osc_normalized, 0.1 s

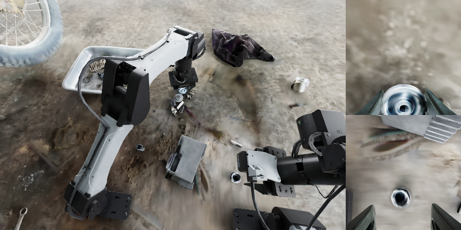R 123 -172 110, 0 50 -87, 100 3 2, 54. L 448 31 16, 0 1 -100, 29 -96 -1, 40. Camera 52 -2 562, 44 10 -89, 11 -99 -5

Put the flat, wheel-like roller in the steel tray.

[0.000, 0.000, 0.000, 0.000, 0.000, 0.000, -0.10, 0.007, -0.002, 0.009, -0.007, 0.011, 0.003, 0.40]
